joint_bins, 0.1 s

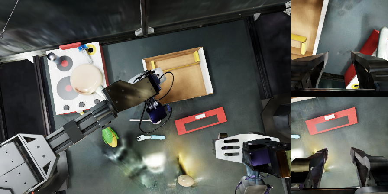R joints 0 -9 18 -2 82 -81, 12 -168 198, 3 -2 -100, -16 -99 2, 41. L joints 24 26 -12 11 79 90, 225 69 109, 15 14 -98, -36 93 8, 41. Camera 131 54 767, 7 -2 -100, -19 -98 0

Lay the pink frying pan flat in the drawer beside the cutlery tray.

128 128 128 128 128 128 159 124 122 138 132 126 117 168
